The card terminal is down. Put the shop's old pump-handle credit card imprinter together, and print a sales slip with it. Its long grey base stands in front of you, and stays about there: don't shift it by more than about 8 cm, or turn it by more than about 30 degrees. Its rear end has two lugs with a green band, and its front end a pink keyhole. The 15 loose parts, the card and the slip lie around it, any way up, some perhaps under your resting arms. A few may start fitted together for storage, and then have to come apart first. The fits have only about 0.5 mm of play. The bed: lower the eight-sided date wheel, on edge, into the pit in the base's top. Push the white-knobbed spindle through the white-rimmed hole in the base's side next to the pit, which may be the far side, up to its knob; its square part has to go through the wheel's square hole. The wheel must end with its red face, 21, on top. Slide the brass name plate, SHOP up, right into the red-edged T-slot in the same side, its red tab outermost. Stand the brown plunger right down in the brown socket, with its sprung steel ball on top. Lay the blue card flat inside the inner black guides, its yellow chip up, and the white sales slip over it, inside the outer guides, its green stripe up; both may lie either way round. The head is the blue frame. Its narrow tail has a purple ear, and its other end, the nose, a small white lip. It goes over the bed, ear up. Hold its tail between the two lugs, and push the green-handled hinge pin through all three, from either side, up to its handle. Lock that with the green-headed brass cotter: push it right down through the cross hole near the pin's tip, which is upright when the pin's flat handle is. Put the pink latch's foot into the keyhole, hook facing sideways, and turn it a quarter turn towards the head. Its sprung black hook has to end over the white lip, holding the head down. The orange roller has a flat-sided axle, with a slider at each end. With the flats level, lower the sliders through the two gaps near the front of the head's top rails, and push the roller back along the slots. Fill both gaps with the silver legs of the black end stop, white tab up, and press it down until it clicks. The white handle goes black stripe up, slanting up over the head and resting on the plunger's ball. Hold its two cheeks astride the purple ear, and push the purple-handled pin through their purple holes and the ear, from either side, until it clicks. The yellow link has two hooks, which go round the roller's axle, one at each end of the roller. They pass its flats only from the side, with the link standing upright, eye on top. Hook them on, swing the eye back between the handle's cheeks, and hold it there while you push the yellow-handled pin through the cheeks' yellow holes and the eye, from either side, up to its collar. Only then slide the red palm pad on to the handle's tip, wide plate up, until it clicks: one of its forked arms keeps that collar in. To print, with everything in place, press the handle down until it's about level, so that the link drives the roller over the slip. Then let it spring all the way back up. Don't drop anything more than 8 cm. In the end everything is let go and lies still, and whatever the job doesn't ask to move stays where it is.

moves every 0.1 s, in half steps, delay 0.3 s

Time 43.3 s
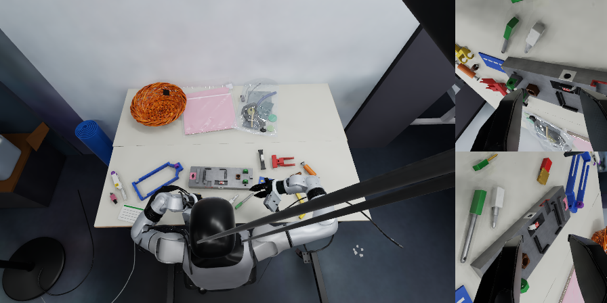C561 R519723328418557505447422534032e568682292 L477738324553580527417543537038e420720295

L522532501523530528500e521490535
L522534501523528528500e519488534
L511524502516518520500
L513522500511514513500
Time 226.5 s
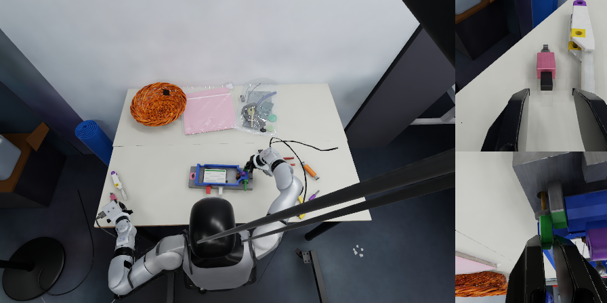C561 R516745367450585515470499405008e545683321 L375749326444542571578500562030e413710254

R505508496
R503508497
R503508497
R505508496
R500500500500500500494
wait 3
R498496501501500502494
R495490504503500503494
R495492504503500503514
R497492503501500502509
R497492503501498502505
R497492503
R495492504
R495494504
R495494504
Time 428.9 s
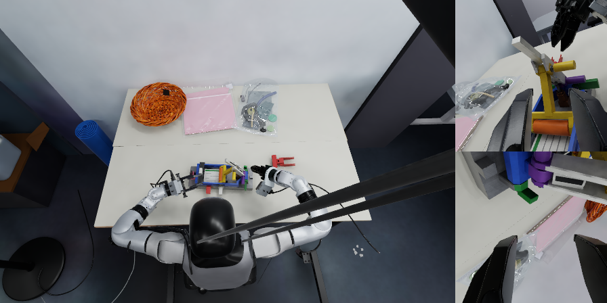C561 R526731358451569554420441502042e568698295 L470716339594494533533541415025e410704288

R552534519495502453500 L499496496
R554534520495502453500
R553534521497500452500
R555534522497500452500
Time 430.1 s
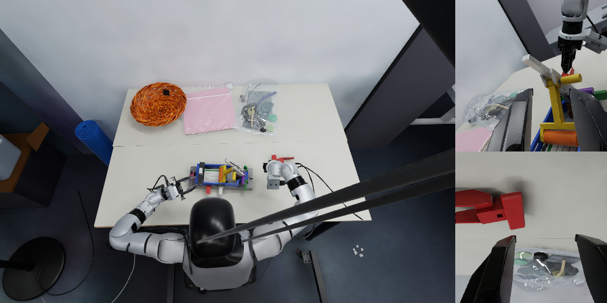C561 R544744367505587550400506500042e561699307 L468714337593488535537545418025e409704286

R518506508500502487500
R516508509501502487500
R519510510501500485500
R518508508501502487500
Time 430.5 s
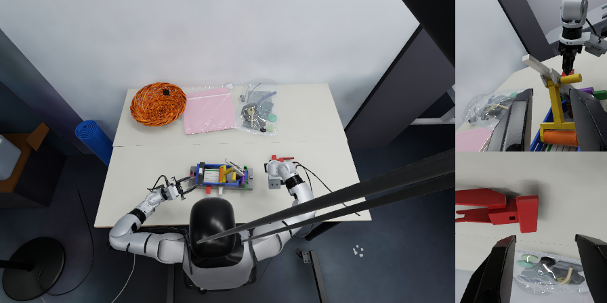C561 R546746367511586549401513500042e560700309 L468714337593488535537545418025e409704286

R513504506501502491500
R508498505
R508496505
R508498505
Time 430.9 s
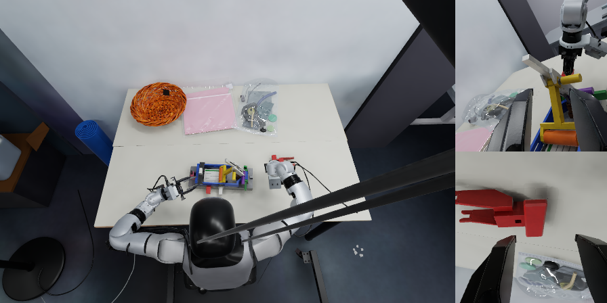C561 R548747368516586549402519499042e559701310 L468714337593488535537545418025e409704286

R508498505
R506498504
hold
hold
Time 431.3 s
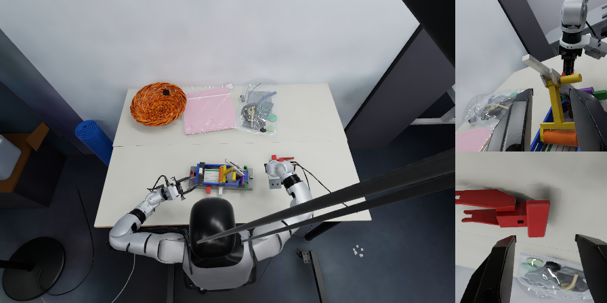C561 R549747368517585549402520500042e559701310 L468714337593488535537545418025e409704286

hold
R503518508
R507532514
R512534515
R515530512
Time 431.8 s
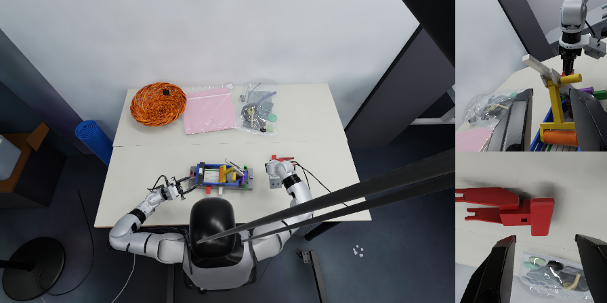C561 R549748369518585550402520500042e559701310 L468714337593488535537545418025e409704286

R510524511499500498500
R510522509
R508514505
R507512506
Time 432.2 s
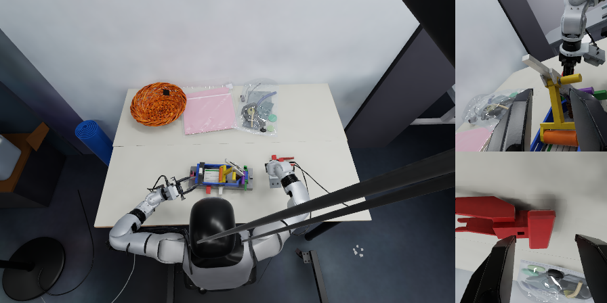C561 R550754372517585550402520500042e557703312 L468714337593488535537545418025e409704286

R505512507
R505514507
R505514507
R505510507
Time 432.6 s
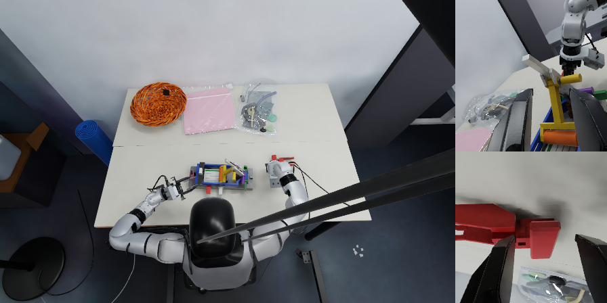C561 R551756373517585549402520500042e555704312 L468714337593488535537545418025e409704286

R503506503
R504502500
R502500499499500498467
R502502499499500498467
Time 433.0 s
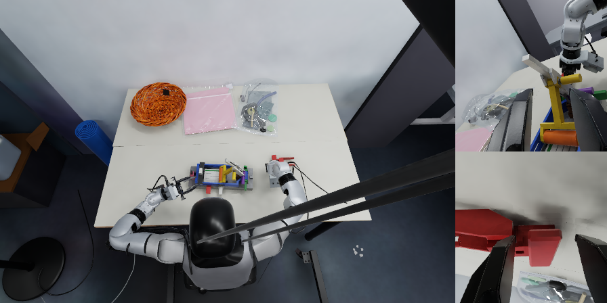C561 R551758374518585549402521500042e554705313 L468714337593488535537545418025e409704286

R502502499499500498480
R501502497499500498489
R501500497499500498489
R499500498500500500489
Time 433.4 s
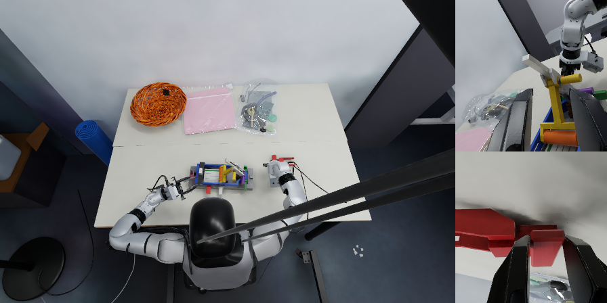C561 R551758374518585550402521500022e554705313 L468714337593488535537545418025e409704286

hold
hold
hold
hold
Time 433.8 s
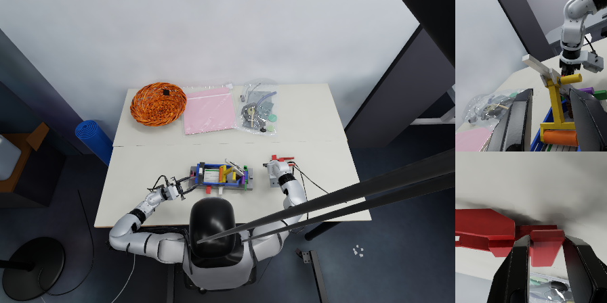C561 R551758374519585550402522500022e554705313 L468714337593488535537545418025e409704286

R499474498
R497448499
R479416495500500511490
R457398493501498521490
R439390484500498528490
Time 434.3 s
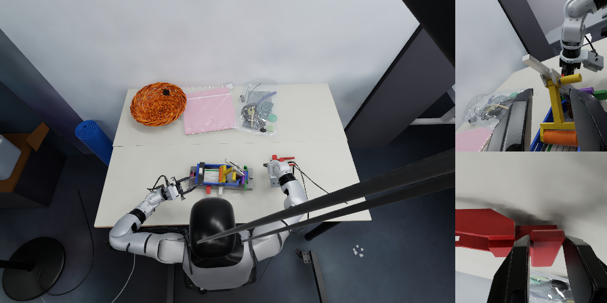C561 R552753373519585549402522500022e555702313 L468714337593488535537545418025e409704286

R427386482501498532490
R420386479501498536490
R419386477500498540490
R414390474501498542490
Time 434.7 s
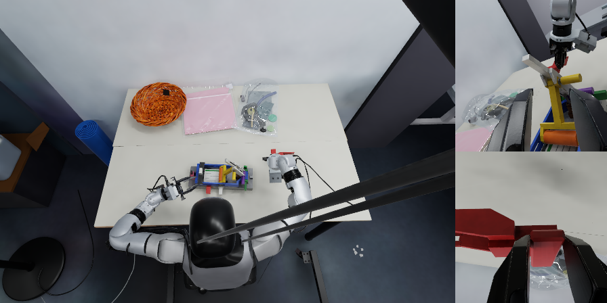C561 R545736372510586550401511501022e557696313 L468714337593488535537545418025e409704286

R411392473499498543490
R409396472499500543490
R406400471498500546490
R405408469496500546490e495460498
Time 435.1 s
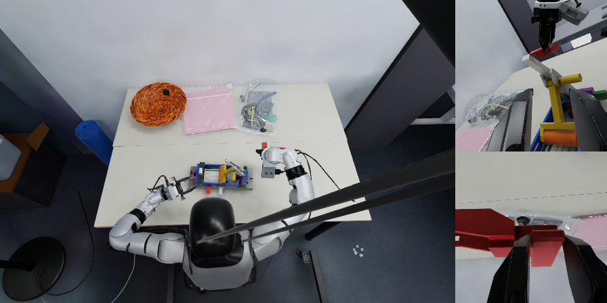C561 R531716368491585552401489501022e557689313 L468714337593488535537545418025e409704286

R401410468496500548490e494460496
R401426468496502548490
R401438468495502549490
R407446473498502546490
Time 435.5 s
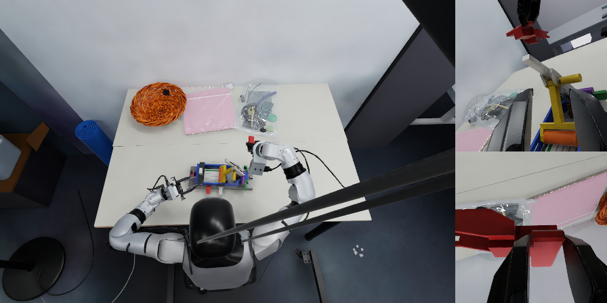C561 R515697364469579553407463500022e555683314 L468714337593488535537545418025e409704286

R412448475500500545490
R431460481501500536490e494488502
R429466481501500536490e494492502
R427478480499502537490
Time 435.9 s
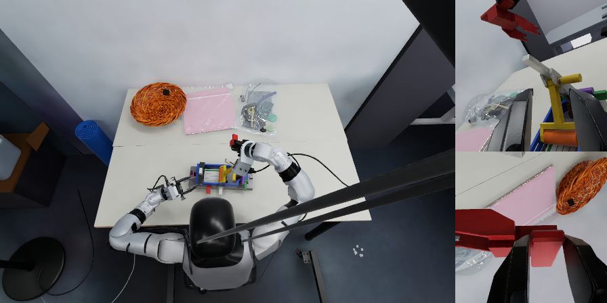C561 R498688359448567552421438502022e554680314 L468714337593488535537545418025e409704286

R439488484498502530490
R446498486500502528490
R446506488500502530490
R465520492499502522490
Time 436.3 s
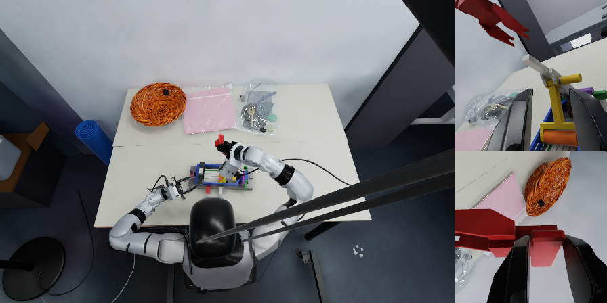C561 R486685355436556552435424502022e553681315 L468714337593488535537545418025e409704286

R489528500502504512490
R510530503502502506490
R518528504
R511514502
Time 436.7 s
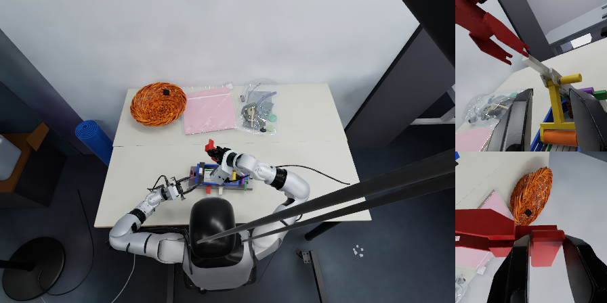C561 R481690353431551551443418503022e553684316 L468714337593488535537545418025e409704286

R509508501
R510510503
R514512503
R507504502
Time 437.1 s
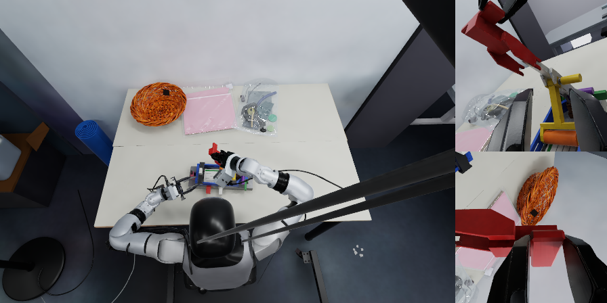C561 R483695353431550552443418504022e556687314 L468714337593488535537545418025e409704286

R505500502
R505502502
R508504504
R510504503
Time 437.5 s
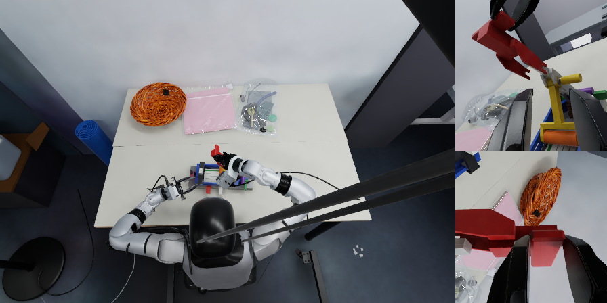C561 R485698353431550551443418504022e558688312 L468714337593488535537545418025e409704286

R510504503
R505500502
R501494504
R500490504
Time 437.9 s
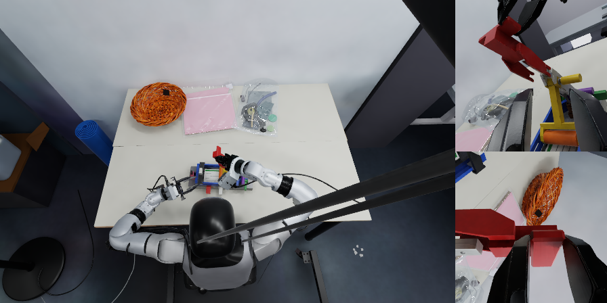C561 R487700353431550552443418504022e559688311 L468714337593488535537545418025e409704286

R500492504
R500492506
R500492506
R500494504
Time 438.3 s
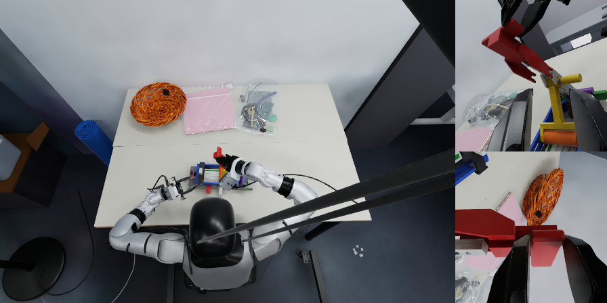C561 R487701352430550551443418503022e559689310 L468714337593488535537545418025e409704286

R499496503
hold
hold
hold
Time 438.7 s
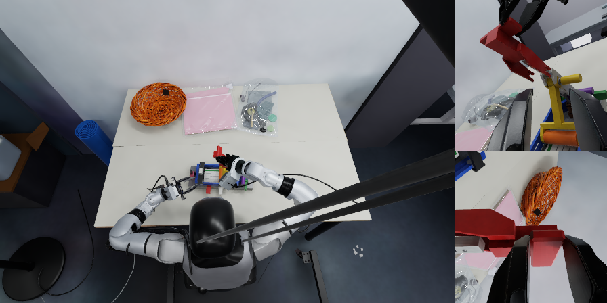C561 R487700353430549552444417503022e560689310 L468714337593488535537545418025e409704286

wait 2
R504504499503502501490
R508508499504504500490
R508508497
R505506496504500500490
R508510497504500500490
R508510497
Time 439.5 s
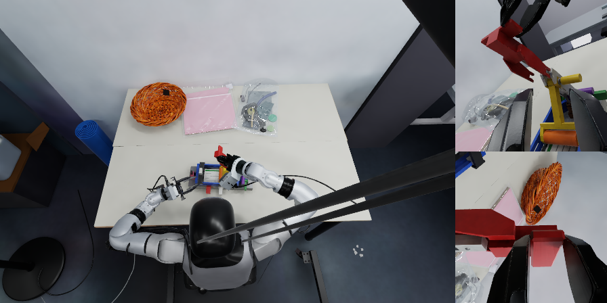C561 R488701353431547554445417502022e560689309 L468714337593488535537545419025e409704286

R503506497
R503506497
R506508498
R505510496
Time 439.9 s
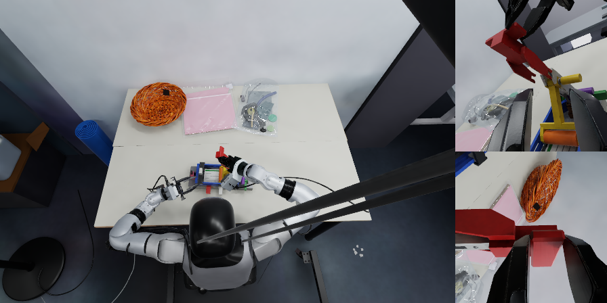C561 R489702353431546555445416501022e561689308 L468714337593488535537545419025e409704286

R505512496499500496490
R508514497
R509516497
R509518497
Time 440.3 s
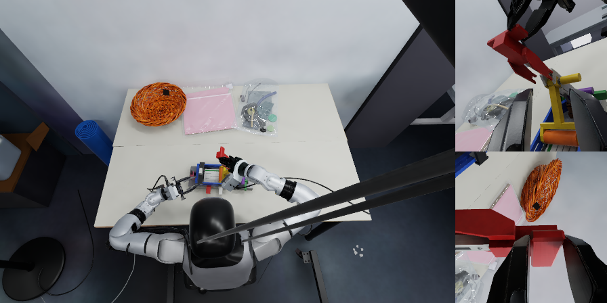C561 R490703353431546556445416501022e562690307 L468714337593488535537545419025e409704286

R509516497497500497490
R508516497
R509518495
R509520497
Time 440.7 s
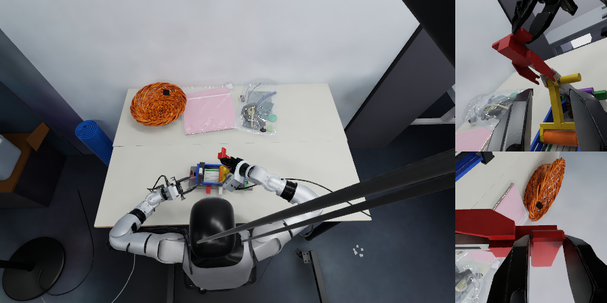C561 R491705353432547556445417502022e562690306 L468714337593488535537545419025e409704286

R511524496
R509520497
R511520496
R511520496
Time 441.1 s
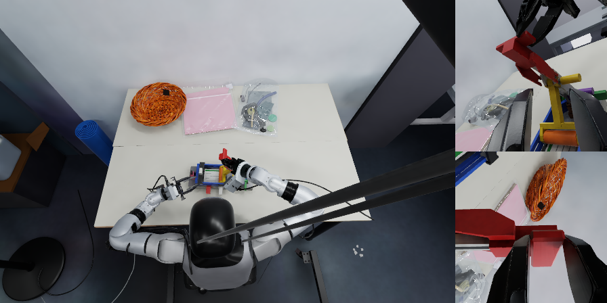C561 R492706353431547556445417502022e563690305 L468714337593488535537545419025e409704286

R511522496
R511520496
R511520496
R509520497
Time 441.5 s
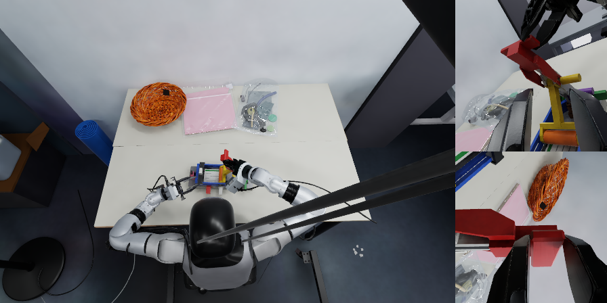C561 R494708353431547556445417502022e564690304 L468714337593488535537545419025e409704286

R510522498495502493490
R510520498495502493490
R514524497493504492490
R512522498493504492490
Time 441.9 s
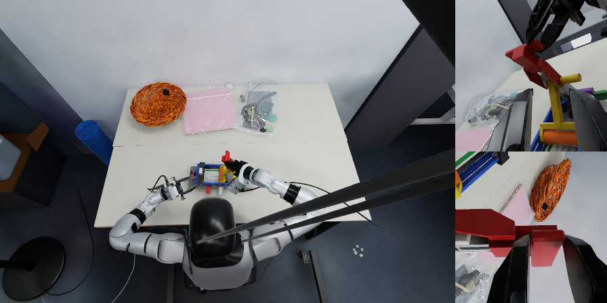C561 R495710353431546556445417501022e565690303 L468714337593488535537545419025e409704286

R512522498493504492490
R512522498493502494490
R512522498493502494490
R512522498493502494490
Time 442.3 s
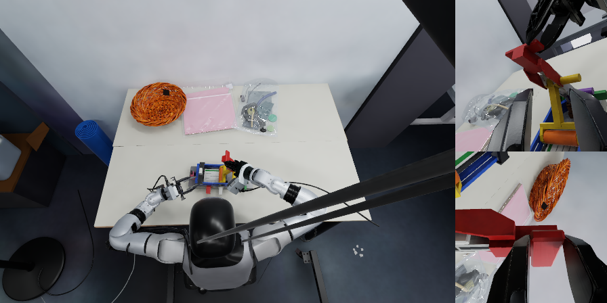C561 R495710353431546556445417501022e565690303 L468714337593488535537545419025e409704286

R512522498493504492490
R510520498493504494490
R510520498493504494490
R510520498493504494490
R510520498493504494490
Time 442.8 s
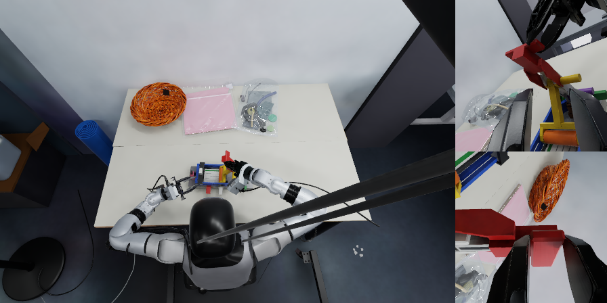C561 R495710353431546556445417501022e565690303 L468714337593488535537545419025e409704286

R512522498493504492490
R515526499490504491490
R516528498490504491490
R517530500490506489490
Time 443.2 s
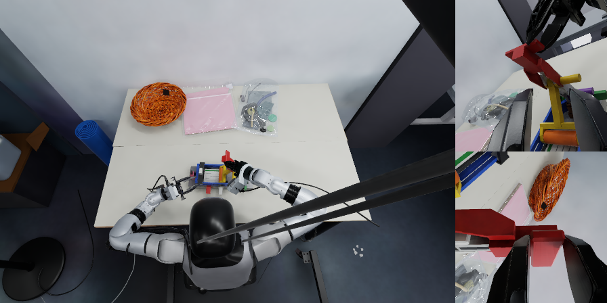C561 R495710353431546556445417501022e565690303 L468714337593488535537545419025e409704286

R520532501490508489490
R522536501490508489490
R522536501490508489490
R522534501490506489490
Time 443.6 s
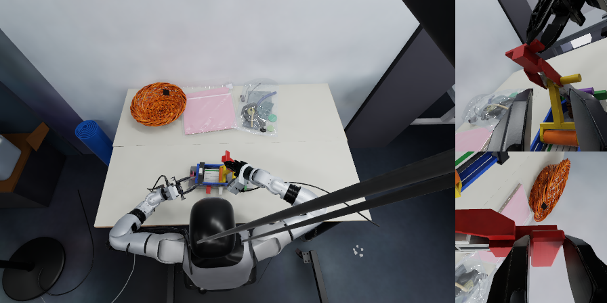C561 R495710353431546556444417501022e565690303 L468714337593488535537545419025e409704286

R522532501490508489490
R522534501490508489490
R522534501488508490490
R522534501488506490490
R522534501488506490490
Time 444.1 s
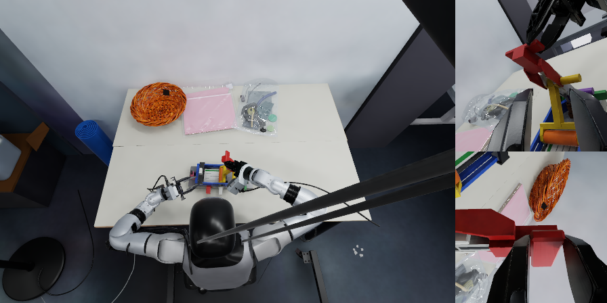C561 R495710353431546556445417501022e565690303 L468714337593488535537545419025e409704286

R522534501490508489490
R522532502490508489490
R522532501488508490490
R522532501488508490490
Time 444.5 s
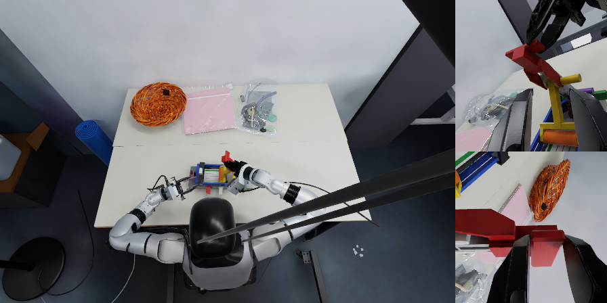C561 R495710353431546556444417500022e565690303 L468714337593488535537545419025e409704286

R522534501488508490490
R511518500493504494490
R503504501499500498490
R503506501499500498514
R504506500497502499509
R504506499
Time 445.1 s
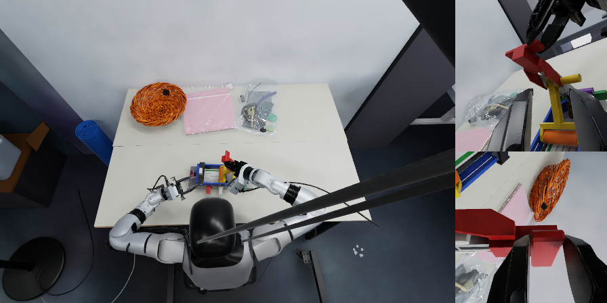C561 R495710353431547556444417501023e565690303 L468714337593488535537545419025e409704286

hold
R500504496
R501504497
R501504497
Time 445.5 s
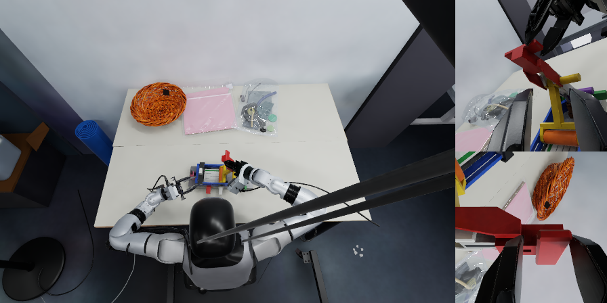C561 R496711353433548557443418502031e565690303 L468714337593488535537545419025e409704286

hold
hold
hold
hold
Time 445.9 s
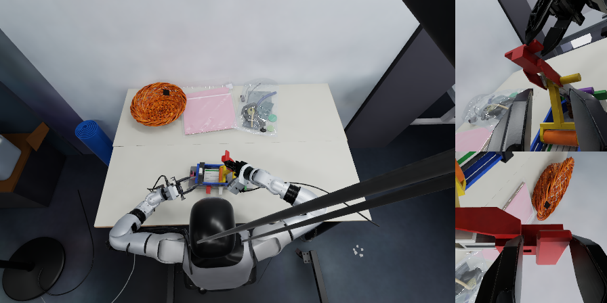C561 R495711353432547556444417502031e565690302 L468714337593488535537545419025e409703286

hold
R514484491 L483498506498494507500
R525466480 L468496512494486513500
R526450478497498503493 L451492518491478521500
R516442479492496507493 L442488521487474524500
R503450503483494517480 L434488524486470526500
R497460527476496522483 L434488524486470526500
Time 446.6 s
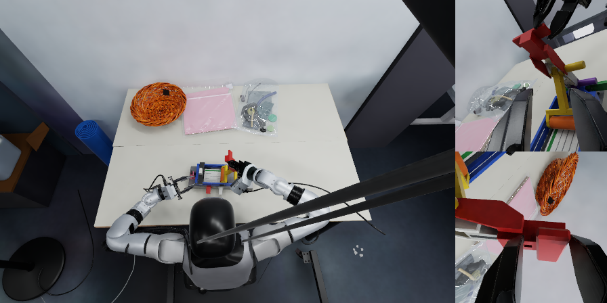C561 R501707351435550557441419504028e566687299 L463713339591496541538546420025e408697284

R495488538472498523486 L434490524486470526500
R499506539472500521494 L431490526487468528500
R501524532477500517500 L429488526487468528500
R498526524482500515500 L429488526487468528500
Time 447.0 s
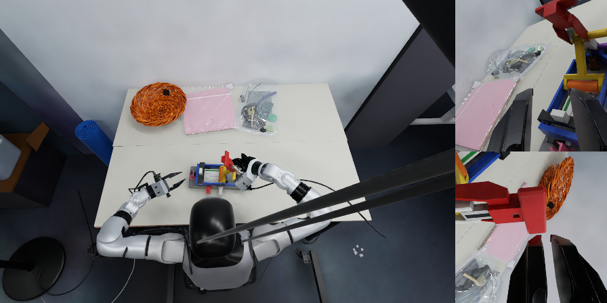C561 R501703355429552548449415516000e565687301 L450711343579519558544548424025e409684278

R499514513491500510500 L428488524487468528500
R496498506498498507500 L426488525487468528500
R492488501502498506500 L426488525489470528500
R491488499502498506500 L430488524491470527500
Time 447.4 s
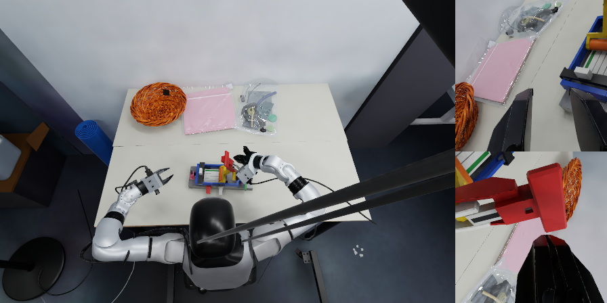C561 R503708359428553544454415527000e564690304 L438710347562538569548550428025e411676275

R491488499502498506500 L443488519493476522500
R491488499503498508500 L452488515494480517500
R491488499502498506500 L458488513495484515500
R494492500 L460490513497484514500
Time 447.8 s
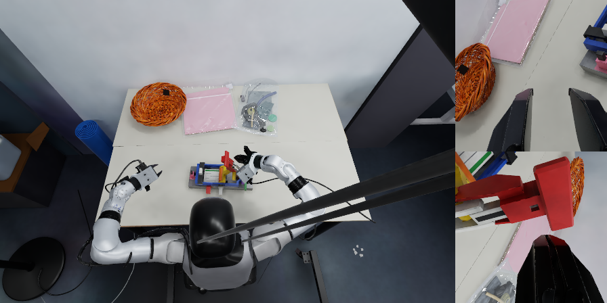C561 R503708359427553544454415527000e564690305 L429709350547549573551553432025e413672273

R497494499 L464492511497486514500
R500498500 L469494509498490511500
L471492509498490511500
L473492508500490511500
